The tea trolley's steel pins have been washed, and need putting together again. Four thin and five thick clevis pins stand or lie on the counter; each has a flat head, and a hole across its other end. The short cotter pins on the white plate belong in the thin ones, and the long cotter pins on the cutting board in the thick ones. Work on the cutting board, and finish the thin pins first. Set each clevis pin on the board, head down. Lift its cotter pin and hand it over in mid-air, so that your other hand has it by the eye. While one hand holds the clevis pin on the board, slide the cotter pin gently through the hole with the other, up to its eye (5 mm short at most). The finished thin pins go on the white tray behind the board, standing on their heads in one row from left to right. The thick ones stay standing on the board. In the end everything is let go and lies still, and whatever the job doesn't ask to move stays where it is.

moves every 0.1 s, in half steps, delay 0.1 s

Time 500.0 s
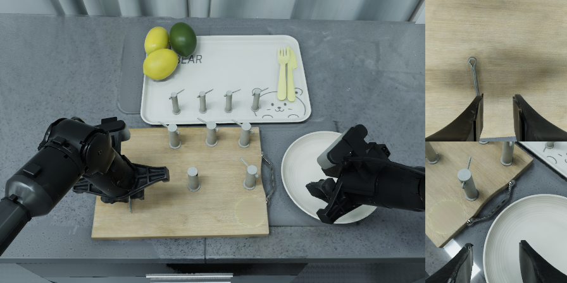C560 R546648317454577544569500573037 L467665318513599510599486507021

R497486522511502521500 L475512490495490516500
R495488520511504521500 L477512487495492516500
R491488519507504520500 L477508487495496516500
R491490519505506520500 L475510486495498516500
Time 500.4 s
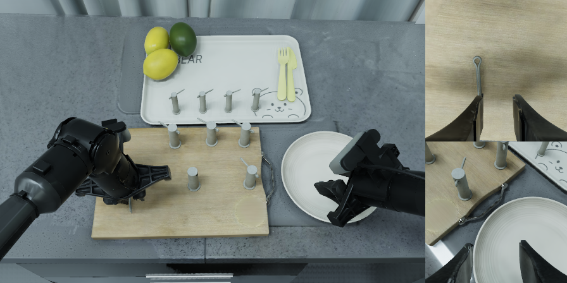C560 R549648317453574548567495574037 L467667318510599509598489514021

R493494520505506520500 L475512486495498514500
R489494519503506522500 L475510488497500514500
R485492521503506522500 L475508488497500512500
R483488521501506522500 L475506488497502512500
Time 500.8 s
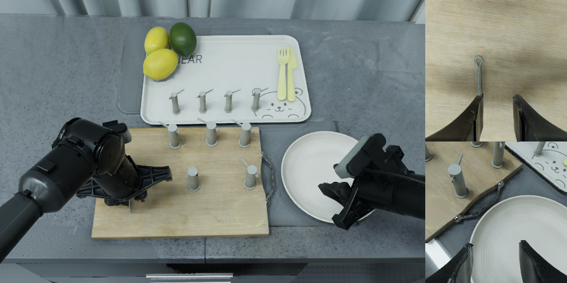C560 R551649317452572550567493574037 L467667318508599508598491515021

R481488519501506520500 L475504488497502512500
R481488519499506520500 L475504488497502512500
R481488519499506520500 L477504487497502512500
R481490517499506518500 L481504489499500510500
